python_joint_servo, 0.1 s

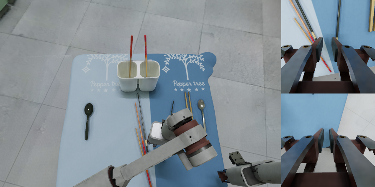R joints 134 -85 -126 -95 34 125 35, 368 -134 73, 1 1 -100, 20 -98 0, 12. L joints -121 -99 148 -88 -24 111 -50, 464 62 64, 0 0 -100, -26 -97 0, 20. Camera 370 145 718, 40 -4 -92, -4 -100 3
right.servo_j([2.337, -1.489, -2.198, -1.655, 0.597, 2.188, 0.616])
right.gripper.move(0.012)
left.servo_j([-2.117, -1.722, 2.591, -1.538, -0.414, 1.933, -0.875])
left.gripper.move(0.020)

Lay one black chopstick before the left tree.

right.servo_j([2.318, -1.474, -2.196, -1.693, 0.605, 2.209, 0.616])
left.servo_j([-2.118, -1.795, 2.604, -1.442, -0.387, 1.898, -0.877])
left.gripper.move(0.019)
